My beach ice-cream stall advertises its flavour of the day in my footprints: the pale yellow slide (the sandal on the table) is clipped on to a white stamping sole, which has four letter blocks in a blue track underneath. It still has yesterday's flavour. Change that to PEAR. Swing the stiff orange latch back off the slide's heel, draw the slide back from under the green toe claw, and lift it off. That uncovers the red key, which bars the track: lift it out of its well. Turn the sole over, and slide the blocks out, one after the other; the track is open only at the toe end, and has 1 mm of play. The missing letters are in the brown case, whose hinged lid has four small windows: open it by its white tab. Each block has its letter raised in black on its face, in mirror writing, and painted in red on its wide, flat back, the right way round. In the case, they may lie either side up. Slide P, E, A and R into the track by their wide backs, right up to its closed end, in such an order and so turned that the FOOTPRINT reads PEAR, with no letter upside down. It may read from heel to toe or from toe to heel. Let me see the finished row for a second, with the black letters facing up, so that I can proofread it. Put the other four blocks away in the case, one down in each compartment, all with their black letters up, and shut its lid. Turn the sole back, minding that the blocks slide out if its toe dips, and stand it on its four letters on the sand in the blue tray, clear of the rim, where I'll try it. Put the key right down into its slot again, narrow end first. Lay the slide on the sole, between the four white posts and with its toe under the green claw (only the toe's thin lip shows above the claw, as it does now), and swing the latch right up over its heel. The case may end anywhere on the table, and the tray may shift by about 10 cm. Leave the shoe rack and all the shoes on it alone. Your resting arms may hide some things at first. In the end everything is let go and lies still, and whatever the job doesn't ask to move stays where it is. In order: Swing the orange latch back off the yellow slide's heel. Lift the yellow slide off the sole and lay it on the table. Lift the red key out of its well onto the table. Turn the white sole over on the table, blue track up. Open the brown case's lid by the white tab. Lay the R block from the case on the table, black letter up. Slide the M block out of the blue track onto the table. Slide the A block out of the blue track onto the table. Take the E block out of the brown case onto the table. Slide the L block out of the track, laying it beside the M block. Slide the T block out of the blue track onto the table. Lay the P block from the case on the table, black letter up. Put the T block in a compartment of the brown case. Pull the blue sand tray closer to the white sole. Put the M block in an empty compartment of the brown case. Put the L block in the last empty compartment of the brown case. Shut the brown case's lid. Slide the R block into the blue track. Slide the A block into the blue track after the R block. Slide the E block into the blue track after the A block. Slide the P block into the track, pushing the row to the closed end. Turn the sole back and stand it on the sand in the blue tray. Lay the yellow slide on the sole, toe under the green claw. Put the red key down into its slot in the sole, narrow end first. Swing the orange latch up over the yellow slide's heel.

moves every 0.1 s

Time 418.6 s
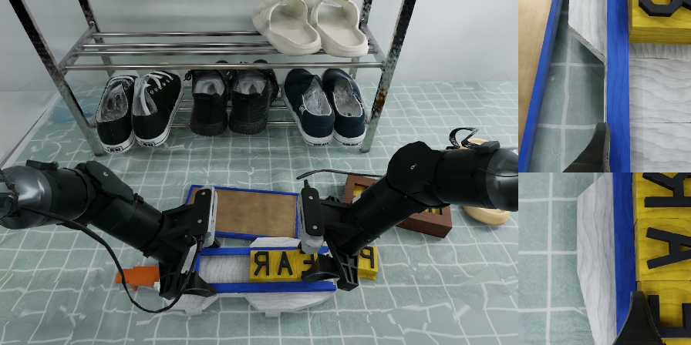C546 R518619314450587500500501600047 L483623314555583500501499400074

R500500501500500500513
R500500500500500500511
R502502498
R502503498
R502503497
R501502497
R501502498
R503489499
R505475500
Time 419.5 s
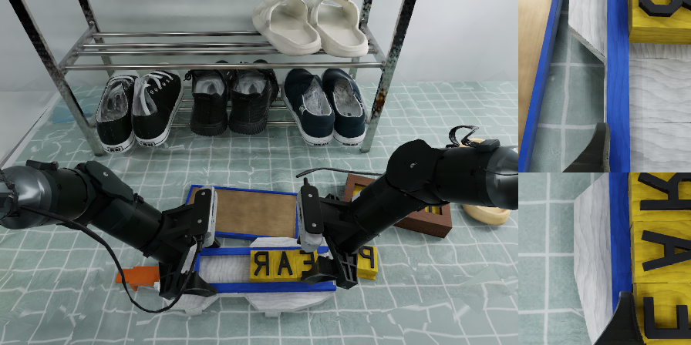C546 R518618314450587500501501600059 L483623314555583500501499400074

R518465507500503500500
R532459514501505500500
R540467516501507499500
R541475514501507498500
R539488511501506498500
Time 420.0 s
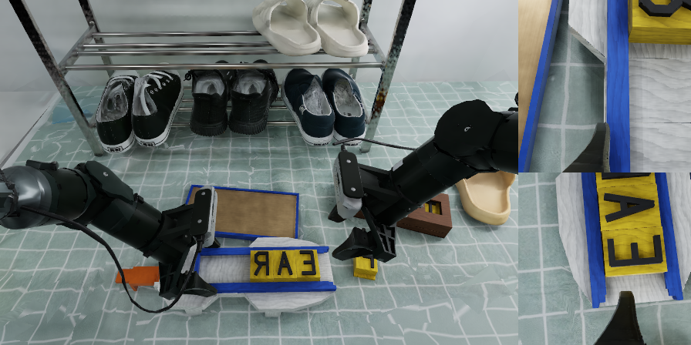C546 R529607319451587503508501600059 L483623314555583500501499400074

R538497509500506498500
R536511507500506498500
R534521504500505498500
R530523503501504499500
R520516505502503500500
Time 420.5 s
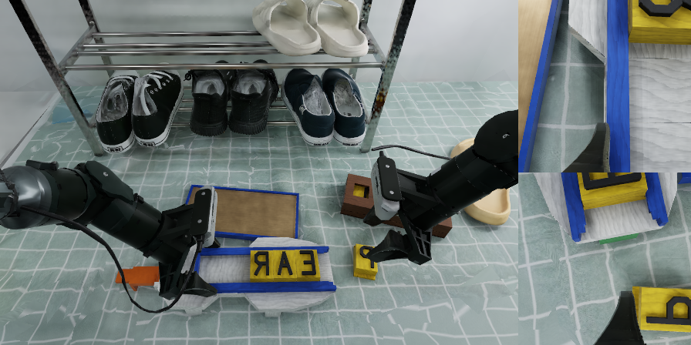C546 R544613320454589506517502599059 L483623314555583500501499400074

R516514504501503500500
R514514503
R514514501500503500500
R512513501
R509510501501502500500
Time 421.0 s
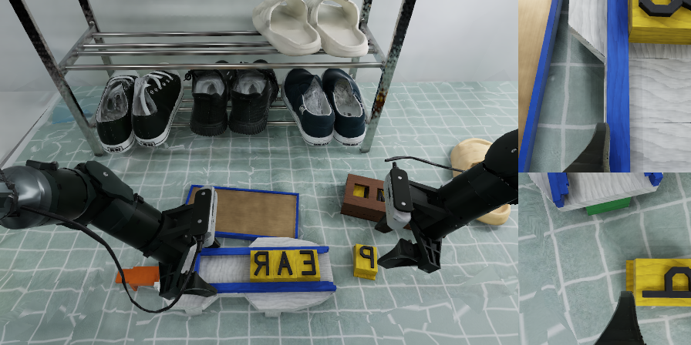C546 R550618321455589508520501598059 L483623314555583500501499400074

R508508501
R507507501500502500500
R507507501
R507507501500502500500
R506506501
